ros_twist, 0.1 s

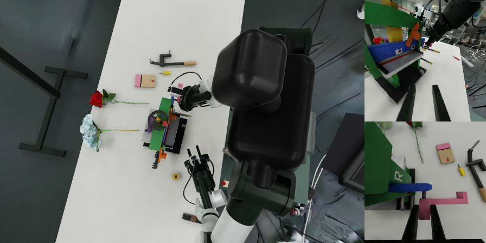R 271 -112 150, 51 0 -86, -1 -100 0, 20. L 168 106 123, 47 -85 -26, -84 -52 17, 30. Camera 198 234 1250, 5 -22 -97, -98 -22 0

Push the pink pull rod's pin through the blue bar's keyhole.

right_twist: {linear: {x: 0.017, y: -0.001, z: -0.001}, angular: {x: 0.00, y: 0.00, z: 0.00}}
right_gripper: {position: 0.000}
left_twist: {linear: {x: 0.000, y: 0.000, z: 0.000}, angular: {x: 0.00, y: 0.00, z: 0.00}}
left_gripper: {position: 0.030}
